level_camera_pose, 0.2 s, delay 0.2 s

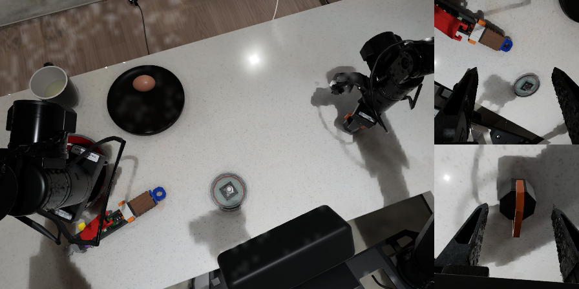R 346 666 295, 1 100 1, 55 -1 84, 57. L -206 497 99, -1 97 23, 38 -21 90, 66. Camera 718, 0 95 32, 100 0 0
R587666324501600501555499584057 L449624275499597523538479590066

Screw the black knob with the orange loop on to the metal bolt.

R587674323501600499555500584056
